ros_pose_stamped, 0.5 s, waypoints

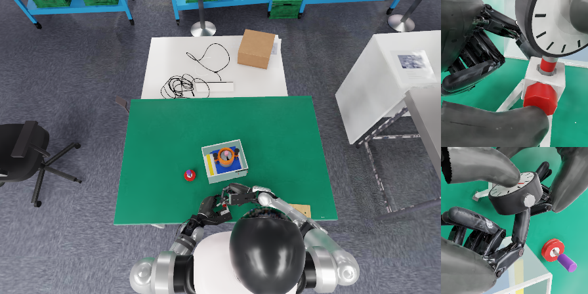R 290 47 139, -47 74 -49, 85 52 -3, 16, tips 35 137 98, 44 130 142, 30 99 79, 7 105 80, -18 110 73. L 280 48 82, 9 -70 -71, -99 -12 0, 35, tips 79 -126 99, 92 -137 138, 48 -91 76, 27 -99 79, 11 -103 74. Camera 51 53 1287, 42 0 -91, -4 -100 -2
right_pose: {position: {x: 0.2899, y: 0.0470, z: 0.1393}, orientation: {x: -0.430, y: -0.748, z: -0.236, w: 0.447}}
right_gripper: {position: 0.0162}
right_thumb: {thumb_x: 0.0351, thumb_y: 0.1373, thumb_z: 0.0975}
right_index: {index_x: 0.0440, index_y: 0.1304, index_z: 0.1419}
right_middle: {middle_x: 0.0299, middle_y: 0.0991, middle_z: 0.0794}
right_ring: {ring_x: 0.0067, ring_y: 0.1053, ring_z: 0.0801}
right_little: {little_x: -0.0183, little_y: 0.1103, little_z: 0.0731}
left_pose: {position: {x: 0.2802, y: 0.0484, z: 0.0821}, orientation: {x: 0.693, y: -0.613, z: 0.286, w: 0.250}}
left_gripper: {position: 0.0349}
left_thumb: {thumb_x: 0.0788, thumb_y: -0.1259, thumb_z: 0.0991}
left_index: {index_x: 0.0917, index_y: -0.1369, index_z: 0.1376}
left_middle: {middle_x: 0.0476, middle_y: -0.0912, middle_z: 0.0756}
left_ring: {ring_x: 0.0273, ring_y: -0.0989, ring_z: 0.0793}
left_little: {little_x: 0.0110, little_y: -0.1034, little_z: 0.0743}

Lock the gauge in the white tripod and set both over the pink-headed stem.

right_pose: {position: {x: 0.2901, y: 0.0468, z: 0.1391}, orientation: {x: -0.430, y: -0.748, z: -0.236, w: 0.447}}
right_gripper: {position: 0.0003}
right_thumb: {thumb_x: 0.0351, thumb_y: 0.1372, thumb_z: 0.0978}
right_index: {index_x: 0.0441, index_y: 0.1312, index_z: 0.1423}
left_pose: {position: {x: 0.2798, y: 0.0471, z: 0.0825}, orientation: {x: 0.690, y: -0.616, z: 0.285, w: 0.251}}
left_gripper: {position: 0.0663}
left_thumb: {thumb_x: 0.0877, thumb_y: -0.1093, thumb_z: 0.1178}
left_index: {index_x: 0.0930, index_y: -0.1460, index_z: 0.1391}
